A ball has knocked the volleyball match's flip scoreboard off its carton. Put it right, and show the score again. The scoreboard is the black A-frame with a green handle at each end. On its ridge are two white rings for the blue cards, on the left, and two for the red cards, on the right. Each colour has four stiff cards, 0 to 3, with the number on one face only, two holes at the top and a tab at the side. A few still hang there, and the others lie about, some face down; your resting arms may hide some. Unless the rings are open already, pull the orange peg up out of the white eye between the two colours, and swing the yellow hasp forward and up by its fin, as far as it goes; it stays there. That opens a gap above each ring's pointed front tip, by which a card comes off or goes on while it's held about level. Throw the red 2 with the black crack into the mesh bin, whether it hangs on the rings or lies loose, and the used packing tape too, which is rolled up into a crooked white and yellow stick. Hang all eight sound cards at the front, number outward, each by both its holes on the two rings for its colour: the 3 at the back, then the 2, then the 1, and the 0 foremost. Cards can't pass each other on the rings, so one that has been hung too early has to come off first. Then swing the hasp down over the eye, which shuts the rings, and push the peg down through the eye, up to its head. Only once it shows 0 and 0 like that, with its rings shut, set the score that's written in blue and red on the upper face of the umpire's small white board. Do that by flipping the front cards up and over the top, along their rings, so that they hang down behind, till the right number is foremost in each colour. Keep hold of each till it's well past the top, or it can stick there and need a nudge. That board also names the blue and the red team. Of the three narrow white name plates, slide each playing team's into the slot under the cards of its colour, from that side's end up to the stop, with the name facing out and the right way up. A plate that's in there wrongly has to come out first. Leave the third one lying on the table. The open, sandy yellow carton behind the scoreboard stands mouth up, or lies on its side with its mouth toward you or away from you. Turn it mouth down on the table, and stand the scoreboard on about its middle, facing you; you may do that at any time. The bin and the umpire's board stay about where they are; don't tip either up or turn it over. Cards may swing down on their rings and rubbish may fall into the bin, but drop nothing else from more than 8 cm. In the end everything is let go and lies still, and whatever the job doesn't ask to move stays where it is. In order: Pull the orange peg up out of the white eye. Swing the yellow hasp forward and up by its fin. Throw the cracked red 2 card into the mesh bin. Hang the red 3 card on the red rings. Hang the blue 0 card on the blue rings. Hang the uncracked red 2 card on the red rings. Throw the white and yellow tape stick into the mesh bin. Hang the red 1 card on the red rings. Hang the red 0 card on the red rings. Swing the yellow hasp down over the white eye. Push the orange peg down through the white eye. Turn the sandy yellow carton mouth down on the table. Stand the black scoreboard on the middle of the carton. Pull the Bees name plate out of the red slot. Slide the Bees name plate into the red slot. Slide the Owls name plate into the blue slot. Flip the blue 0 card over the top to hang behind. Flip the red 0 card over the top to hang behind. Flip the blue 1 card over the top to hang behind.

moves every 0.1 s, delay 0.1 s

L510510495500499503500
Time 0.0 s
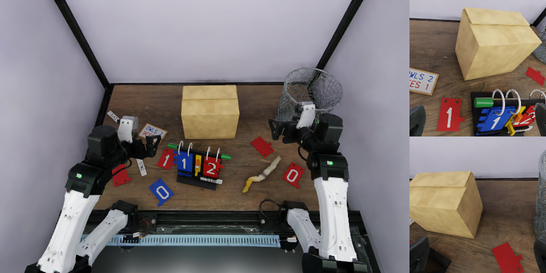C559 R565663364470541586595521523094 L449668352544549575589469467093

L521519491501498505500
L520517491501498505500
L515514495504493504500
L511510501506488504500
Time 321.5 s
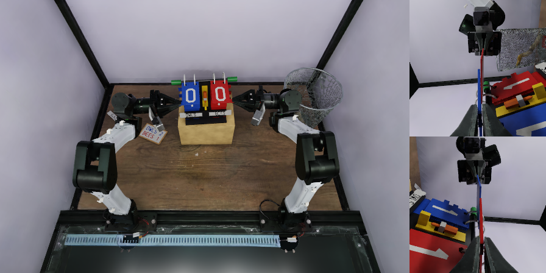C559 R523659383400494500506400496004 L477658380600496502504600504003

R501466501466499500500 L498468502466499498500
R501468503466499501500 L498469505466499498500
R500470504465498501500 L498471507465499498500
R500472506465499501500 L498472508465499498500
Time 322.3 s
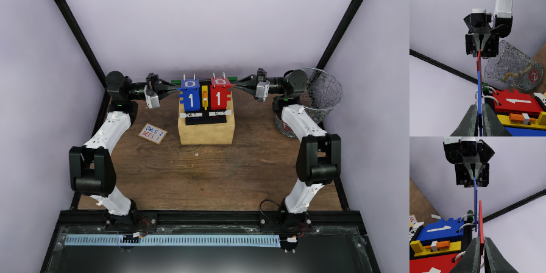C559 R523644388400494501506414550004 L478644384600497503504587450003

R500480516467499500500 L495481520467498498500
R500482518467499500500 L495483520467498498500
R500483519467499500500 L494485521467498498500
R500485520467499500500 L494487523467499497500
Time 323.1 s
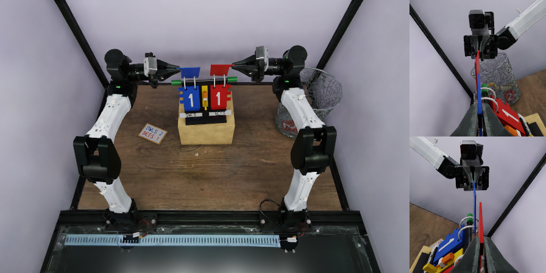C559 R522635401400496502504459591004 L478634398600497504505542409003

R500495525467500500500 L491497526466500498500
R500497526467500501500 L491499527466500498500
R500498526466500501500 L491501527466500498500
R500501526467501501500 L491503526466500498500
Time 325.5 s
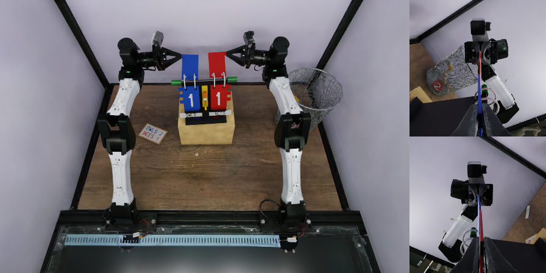C559 R520651434401495513502588547004 L476652432599497511503412453003

R499504504495500502500 L494503502496500499500
R500501502 L494501501
R500498501 L494500500
R501496500 L494499500
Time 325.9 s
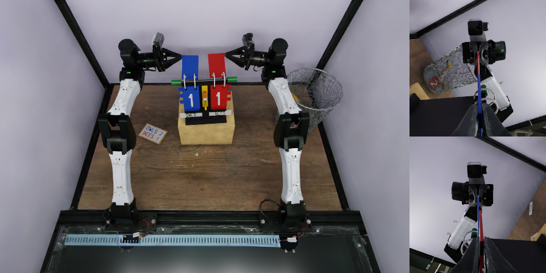C559 R520653435401495513501592540004 L476653432599497511502409459003

R501497500 L494499500
R501497500 L494500500
L495501500
L496502500
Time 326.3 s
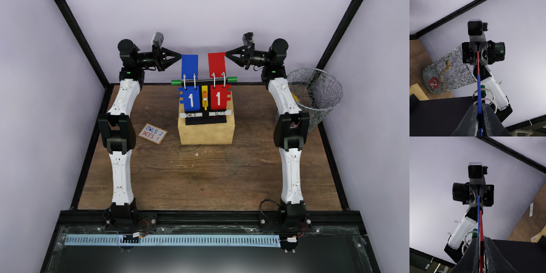C559 R520652435401494513500591542004 L476652432599497511501410457003

L497503500
R500502501 L499504500
R500502501 L499502500
R500502501
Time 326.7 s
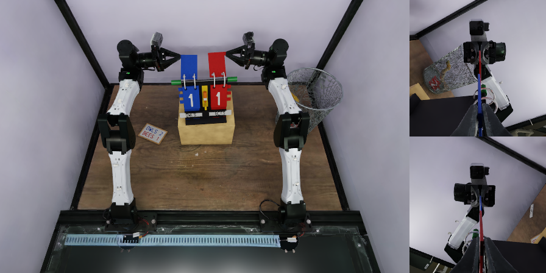C559 R520652435401494513500590543004 L475653432599497511501409458003

R500502501
R500502501
R500502501
R500502501
R500502501
R500502501
R500502501
R500502501
hold
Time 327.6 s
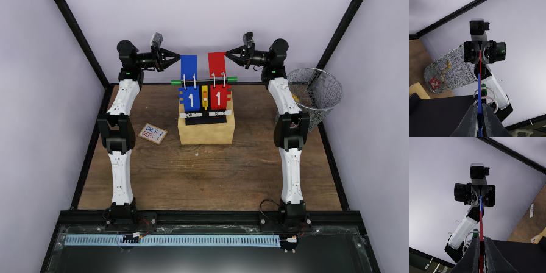C559 R520652435401494513500591542004 L475653432599497510502409458003

hold
R500501501500501500522 L500499500500500500521
R500501501500501500522 L500499500500500500521
R500500500500500500514 L500499500500500500514
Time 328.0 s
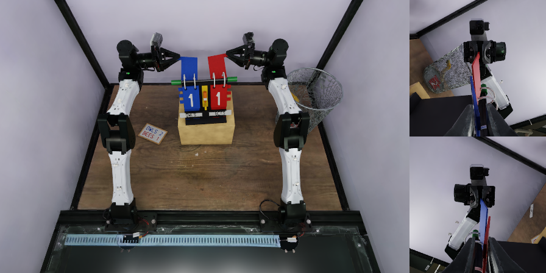C559 R520653436401494515500591540025 L474653433599497511502409458022

R500497497 L502499499
R500496497 L503499499
R500496497 L503499499
R500496497 L503499499
R500496497 L502499499
R500496497 L502499499
R500496497 L502499499
R500497497 L501499500
R500497497 L501499500
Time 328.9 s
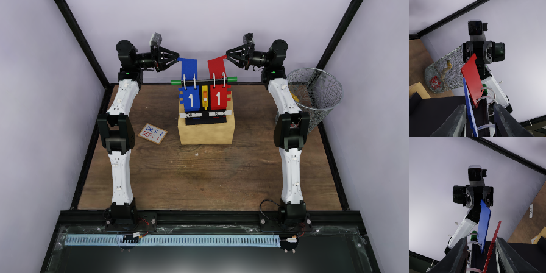C559 R520653436401494515500592540025 L474653433599497511502409458023

R500497497
R500497498
R500497498
R500498499
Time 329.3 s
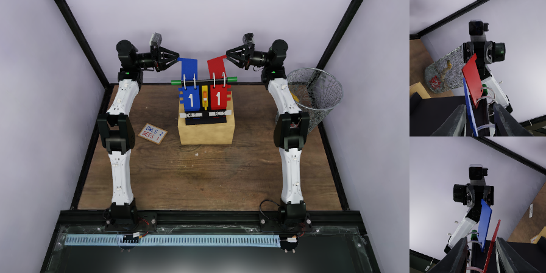C559 R520652435401494514500591541025 L474653433599497511502409458023

hold
hold
hold
hold
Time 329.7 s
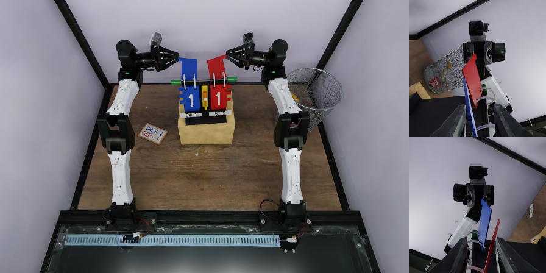C559 R520652435401494514500591542025 L474653433599497511502409458023

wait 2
R508498499501502500500 L493500499501498500500
R515497498501504500500 L485500497502497500500
R522492491504508500500 L483499492508496501500
R528483483508511499500 L481494486514495502500
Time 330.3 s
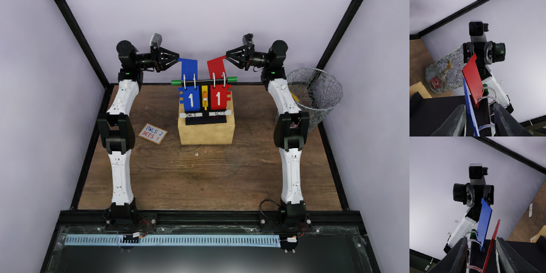C559 R520655435401494514500592540025 L474656433599497511502409459023

R531466473517516499500 L485481478525496503500
R530452466524519499500 L491469472533497503500
R521460474522515500500 L496469475530499503500
R518466476521516500511 L498474476530499503500
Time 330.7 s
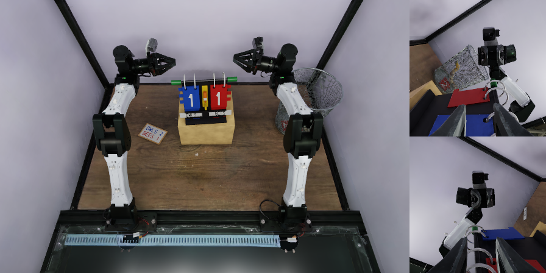C559 R528647425403493525507587549025 L470655429599497514506417445023

R520476480519517500511 L499481477529499503500
R518491488512515500507 L499488481523499503500
R521481483515517500533 L499485478525499503500
R523473478519518500533 L500482476529500503500
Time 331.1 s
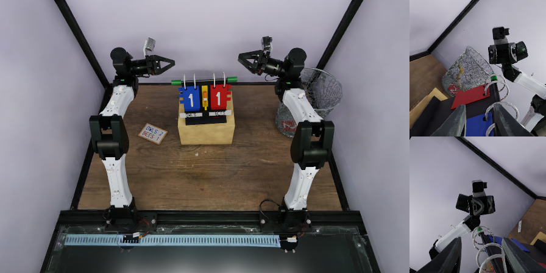C559 R531642419406490534513579560048 L470654426599497514508430429023

R523476474518518500540 L500482471532500504500
R522472475518518499527 L500480470535500504500
R517479486514514500518 L501480468536500504500
R512491496508510500500 L501481468536500505500
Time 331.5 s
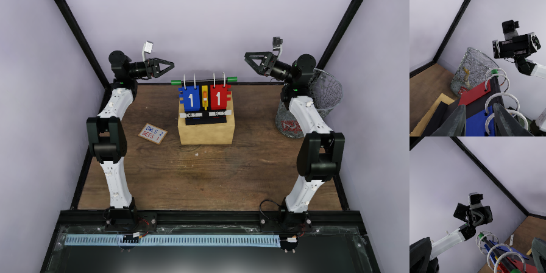C559 R535633410411484543522569569093 L469652420599496514510450414023

R510502504503507500500 L501484469536500505500
R509509507500506500500 L501486471535500505500
R508509506499505501500 L501490473535500504500
R508509506499505501500 L501493475534500504500
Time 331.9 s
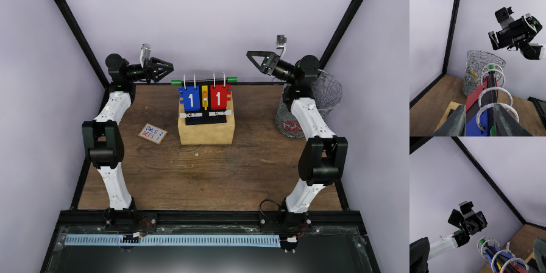C559 R536632410412483545524566571093 L469649414599496513512479403023

R507506505499504501500 L501495476534500504500
R505501502 L501495475534500504500
R502498500 L501493474535500504500
R500498498 L501493474535500504500
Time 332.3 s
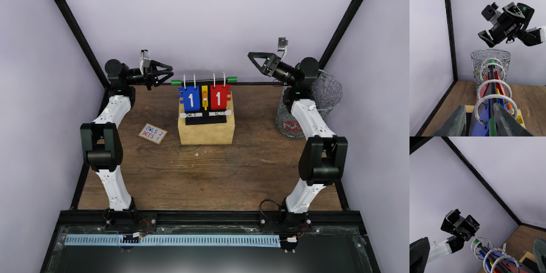C559 R538634411414483549526567569093 L469650410599495512513508401023

R499498498 L502493475535500504500
R499498498 L502494475534500504500
R499498498 L502496475534500504500
R499498498 L503496475534500504500
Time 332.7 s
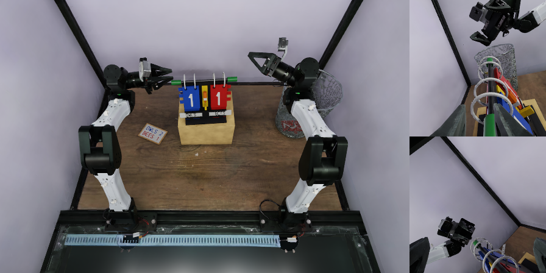C559 R538634411414482549526567569093 L469650406599495511512534407023

R499499498 L503497475534500504500
R499499498 L503497476533500504500
R499499498 L503499477533500504500
R499499498 L503501479533500504500
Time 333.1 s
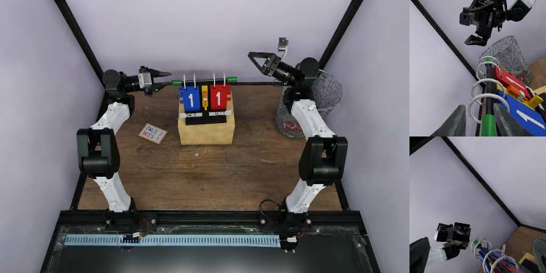C559 R538634411414482549526567570093 L469650400599495511511564424023

L503505482532500504500
L504507484532500503500
L504509485532500503500
L504509485532500503500
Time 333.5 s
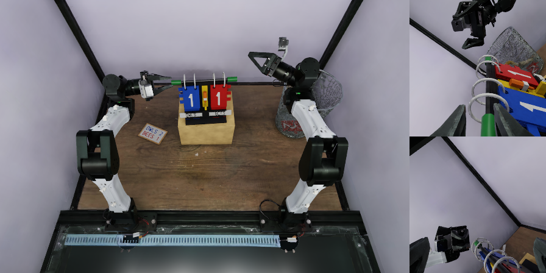C559 R538634411414482549526567570093 L469651398599495510510581443023

L504510487532500503500
L504512488531500503500
L504513488531500503500
L504517490529500503500
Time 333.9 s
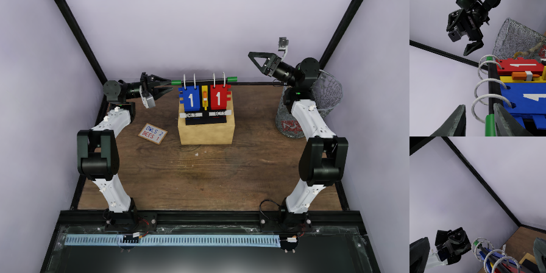C559 R538634411414482549526567570093 L469653395599494509508595471023

L504519491529500504500
L504520492528500504500
L504522493527500503500
L503522494527500503500
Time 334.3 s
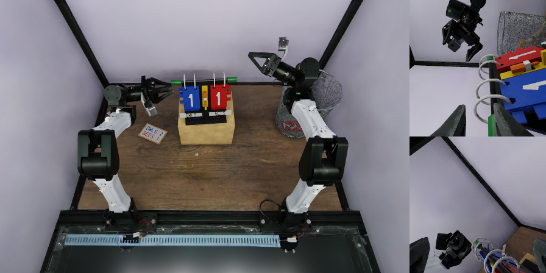C559 R538634411414482549526567570093 L469656393599495509505600502023

L503524497527500503500
L503527499527500503500
L503528501527500503500
L503529503527500503500
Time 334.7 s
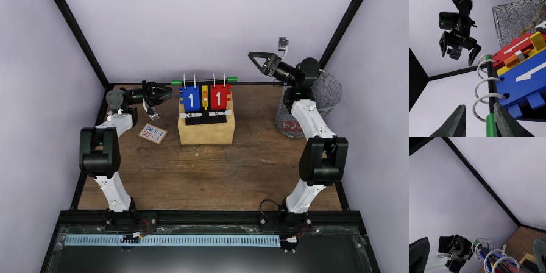C559 R538634411414482549526567570093 L469660393600495508503595530023

L503529503526499503500
L502528503527499504500
L502527503527499504500
L502527504525499503500
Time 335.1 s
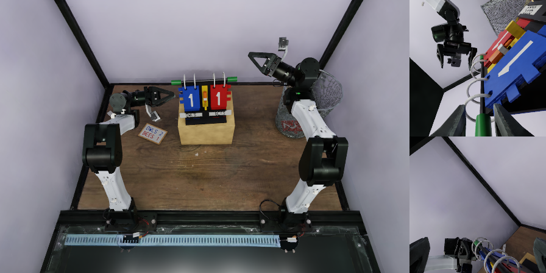C559 R538634411414482548526567570093 L469667394600496507499580560023

L502526504516499502500
L502525503514499502500
L502519501513500502500
L502518501512500502500
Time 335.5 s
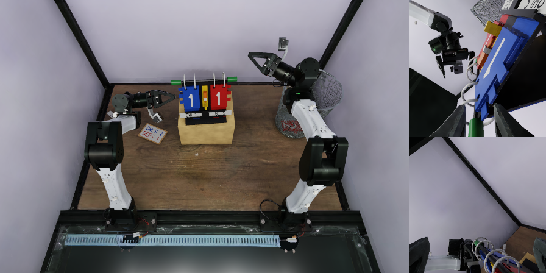C559 R538634411414482548526567570093 L470671396600496508497568573023

L502520502508500502500
L502519502509500502500
L502517501509500502500
L502518502507500501500
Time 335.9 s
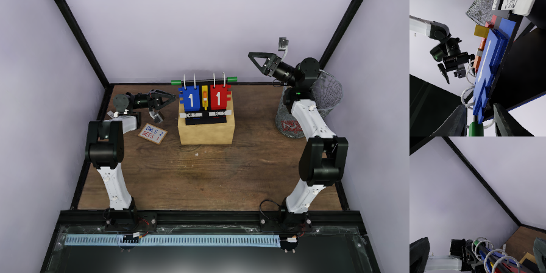C559 R538634411414482548526567570093 L470674397600497508496557582023

L501517501503500501500
L502514500
L502509498
L502507498
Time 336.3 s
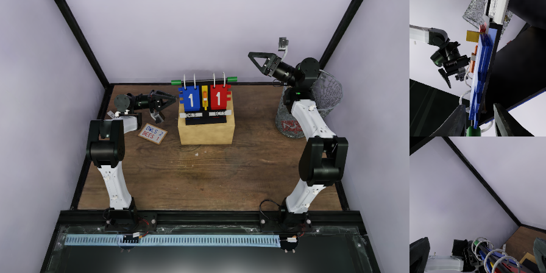C559 R538634411414482548526567570093 L470677398600497508495550587023

L502507498496500500500
L501507498495500500500
L501506497495500500500
L501504497497500500500
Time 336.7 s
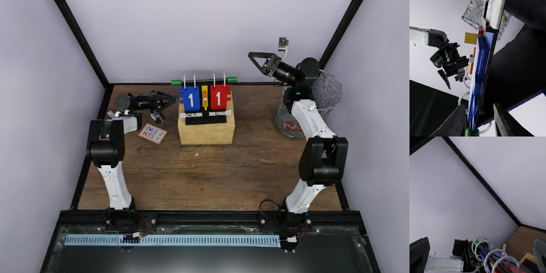C559 R538634411414482548526567570093 L470679398600498508494552585023

L501500498
L501497498
L501495498
L501495498
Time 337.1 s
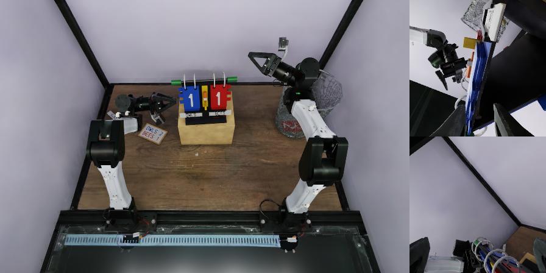C559 R538634411414482548526567570093 L470680397600498508495554584023

L501495498
L500495499
L500496499
hold
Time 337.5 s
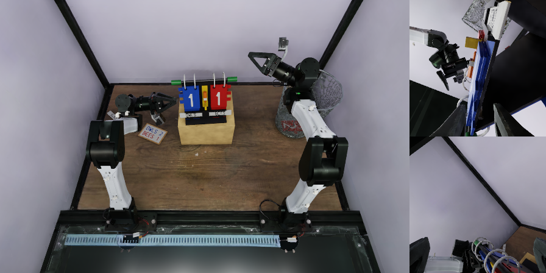C559 R538634411414482548526567570093 L470679397600498508495553585023

hold
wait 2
L503500501500501499500
L507500501500502499500
L510500501500503499500
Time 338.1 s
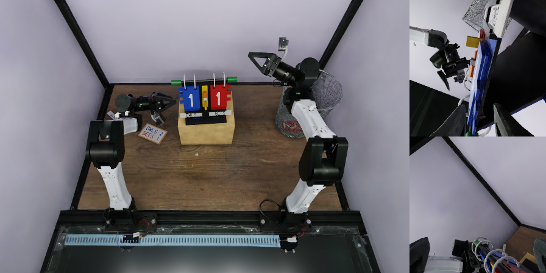C559 R538634411414482548526567570093 L470678396600498507495552585023

L511502503499503500500
L510504505499503500500
L507506506
L507506507
